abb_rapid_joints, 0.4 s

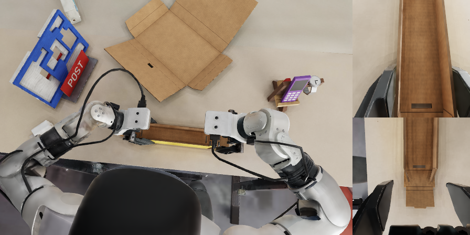R joints -47 -62 35 -26 12 47 74, 238 -101 66, -4 38 -92, 100 10 -1, 61. L joints -31 60 -37 -18 -25 27 -52, 227 73 15, 5 -72 -69, -100 -7 0, 49. Camera 83 -21 684, 29 6 -96, 19 -98 0
T_ROB_R: MoveAbsJ [-47.3,-62.4,35.1,-25.7,11.9,46.9,74.2], vmax, fine, tool0;
T_ROB_R: g_MoveTo 60.8;
T_ROB_L: MoveAbsJ [-30.6,60.4,-37.3,-18.4,-25.4,27.0,-51.8], vmax, fine, tool0;
T_ROB_L: g_MoveTo 49.2;

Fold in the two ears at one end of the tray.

T_ROB_R: MoveAbsJ [-47.1,-62.5,34.6,-25.1,12.3,46.6,73.8], vmax, fine, tool0;
T_ROB_R: g_MoveTo 62.1;
T_ROB_L: MoveAbsJ [-30.0,60.5,-37.7,-18.4,-25.0,27.7,-50.9], vmax, fine, tool0;
T_ROB_L: g_MoveTo 37.0;
